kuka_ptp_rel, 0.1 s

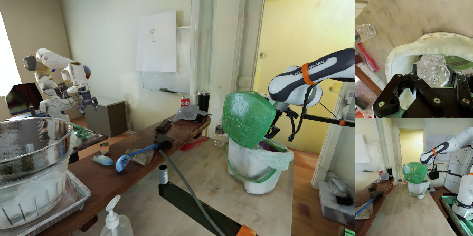R joints -31 -12 -1 -135 19 137 -109, 472 -249 205, 32 6 -95, -86 45 -26, 61. Camera 259 590 580, 61 -72 -34, -76 -65 0

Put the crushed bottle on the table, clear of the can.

PTP_REL {A1 -0.14, A2 -1.02, A3 -0.29, A4 2.13, A5 -0.65, A6 -3.11, A7 0.76}
GRIP(20.9)
